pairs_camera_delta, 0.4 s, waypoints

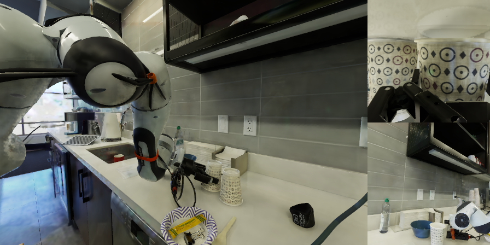R 141 244 659, 94 34 1, 1 -7 100, 75. Camera 346, 0 -100 -8

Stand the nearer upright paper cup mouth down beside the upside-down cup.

position x=-10 y=+2 z=-12 rotation rx=+0.6 ry=+0.5 rz=+2.1 grip=+8
